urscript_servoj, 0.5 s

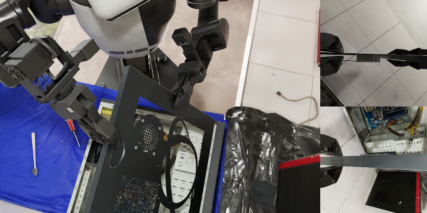R joints -99 -61 60 -133 -1 16 78, 440 -86 551, 57 40 -71, 30 71 64, 18. L joints 47 20 2 -148 -21 -18 -9, 328 94 412, 79 -55 25, -31 -72 -62, 5. Camera 579 4 1202, -31 5 -95, 18 98 0
servoj([-1.7268, -1.0584, 1.0478, -2.3233, -0.0094, 0.2740, 1.3604]) # right
rq_move(206) # right
servoj([0.8162, 0.3542, 0.0400, -2.5821, -0.3666, -0.3123, -0.1502]) # left
rq_move(241) # left

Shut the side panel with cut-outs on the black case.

servoj([-1.7065, -1.1234, 1.0276, -2.3576, -0.0286, 0.2473, 1.3318]) # right
rq_move(255) # right
servoj([0.8273, 0.3650, -0.0133, -2.5928, -0.4316, -0.2899, -0.1059]) # left
rq_move(255) # left
